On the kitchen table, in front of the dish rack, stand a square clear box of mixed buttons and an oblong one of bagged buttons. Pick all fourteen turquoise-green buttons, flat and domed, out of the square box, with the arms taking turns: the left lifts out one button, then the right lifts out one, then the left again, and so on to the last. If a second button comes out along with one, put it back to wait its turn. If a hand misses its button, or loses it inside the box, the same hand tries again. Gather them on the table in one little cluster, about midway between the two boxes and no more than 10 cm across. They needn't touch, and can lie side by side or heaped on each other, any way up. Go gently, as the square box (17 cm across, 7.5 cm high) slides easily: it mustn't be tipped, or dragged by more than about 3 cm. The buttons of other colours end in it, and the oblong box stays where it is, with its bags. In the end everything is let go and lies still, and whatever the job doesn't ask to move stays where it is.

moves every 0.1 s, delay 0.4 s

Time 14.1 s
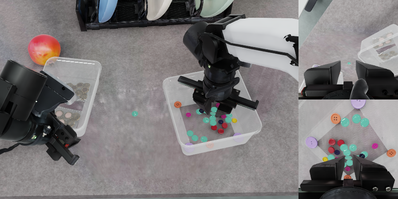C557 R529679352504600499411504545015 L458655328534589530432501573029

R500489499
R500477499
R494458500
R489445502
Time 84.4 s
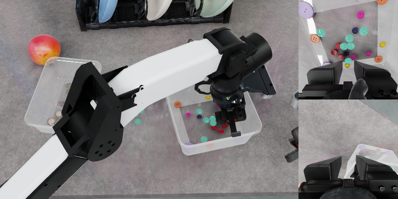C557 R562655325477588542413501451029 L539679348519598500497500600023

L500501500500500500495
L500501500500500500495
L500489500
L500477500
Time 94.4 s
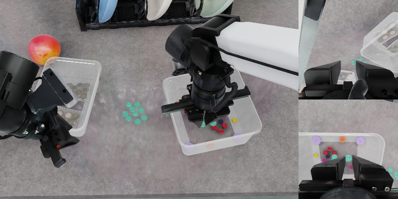C557 R520664339500600498403499477014 L459655328540589521453500588029

R500498498
R500498498
R499498498
R499498499
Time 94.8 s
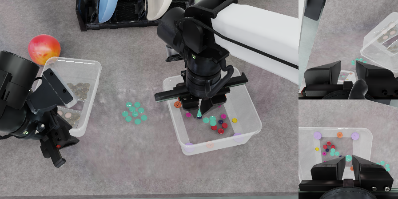C557 R518657339501600496403500477014 L459655328540589521453500588029

R500498499
hold
hold
R485499503
R471499506
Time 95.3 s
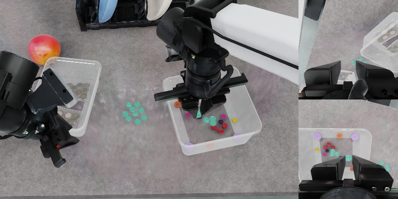C557 R518657339501600496403500477014 L459655328540589521453500588029

R471501506
R472501505
R469501506
R467502505
R468506505
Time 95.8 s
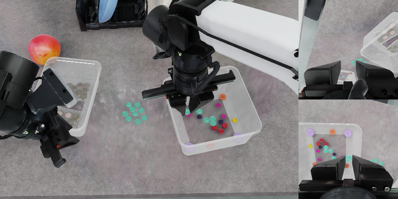C557 R512656340501600496403500477014 L459655328540589521453500588029

R467510506
R469512506
R474519504
R478526504
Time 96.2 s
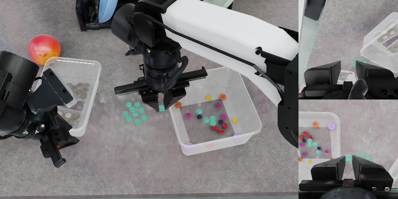C557 R498657343500600496403500477014 L459655328540589521453500588029

R479529504
R485533504
R491536503
R495533503
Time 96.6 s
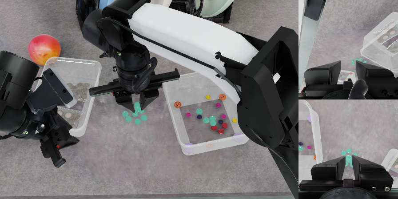C557 R488661345501600496403500477014 L459655328540589521453500588029

R497524502
R499517501
R500511500500500500514
R500507500
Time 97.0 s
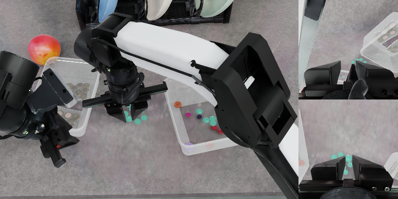C557 R482674346502600495403501477014 L459655328540589521453500588029

R500495500
R501486500500500499492
R505474498501500499491
R510466497502499500494
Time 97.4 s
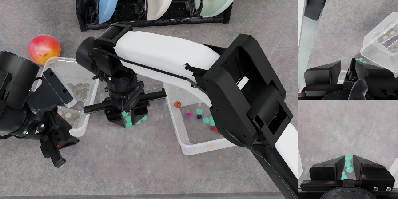C557 R481679346501600496403500477021 L459655328540589521453500588029

R511462498
R508477500
R518484498503498499512
R526483495505496500512
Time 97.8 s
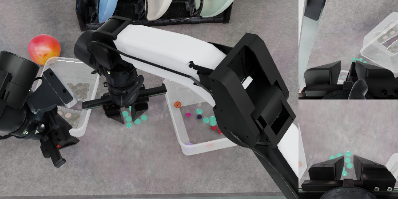C557 R482672345501600496403500477018 L459655328540589521453500588029

R521483499506497501508
R523489499507496502500
R531495495508496501500
R535493496509496502500
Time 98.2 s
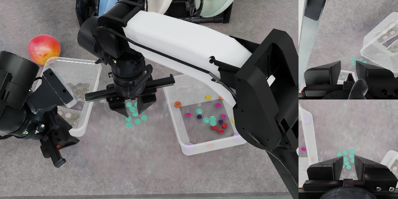C557 R487662343500600498403499476025 L459655328540589521453500588029

R533494498510495503500
R534498497510495503500
R534500496510495502500
R534499496510494503500 L512500504500503501493
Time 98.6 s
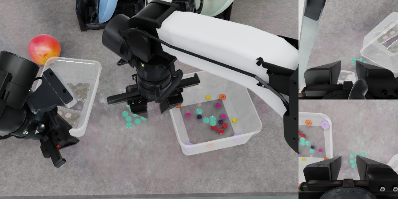C557 R497657340497600505404499473029 L459655328540589521453500588029

R535499496510494503500 L524500508500505503493
R534499496510494503500 L530499511500505504500
R534499496510494502500 L532499513500505505500
R535499495510495502500 L534499513499507506500
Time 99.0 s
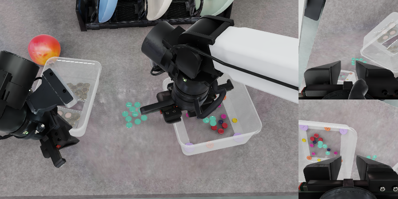C557 R511656336493599515405498468029 L459655328540589521453500588028

R534499495510495502500 L534499513500508506500
R534499495510495502500 L534500512499508507500
R534498495509494502500 L533501511499509509500
R532498494509494503500 L533501511499510509500
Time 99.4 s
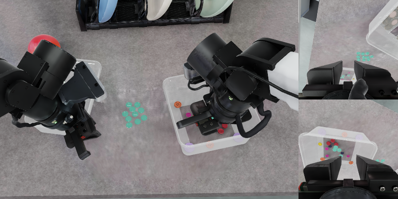C557 R525655333488596524408498462029 L471655331537591516462500592023

R527499494507494503500 L532502510498511509500
R522499495506495502500 L532502510498511509500
R519499496505495501500 L532503509498511510500
R516499496504496501500 L532503509498512510500
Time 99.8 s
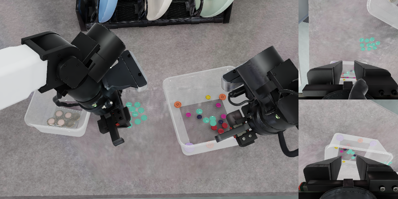C557 R537655330484593533409499459029 L484655335532594511471499596023

R512500496503496501500 L531504509498512510500
R510500497502497501500 L530504508498511510500
R508500498502497501500 L529509508498511510500
R507499498502497501500 L529514507498511509500
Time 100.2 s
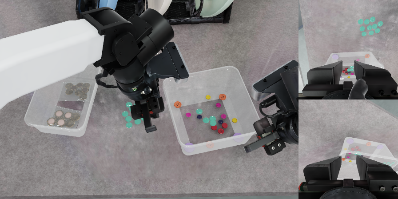C557 R547655328480590539411500455029 L498655340525597505484499599023

R506499498502497500500 L527516507498511509500
R507500498502498500500 L524522506499510508500
R507500498502498501500 L517527503499508507500
R505499499502498501500 L511525502500506505500
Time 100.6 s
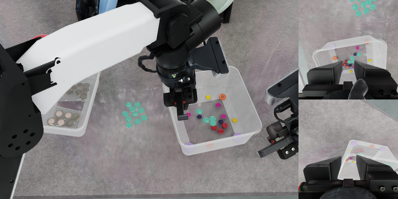C557 R552655326479589541411500454029 L512656344516599500498500600023

R501499500502498501500 L507522502500504504500
L504520502500503503500
L502520500499502503500
L502518500499502503500
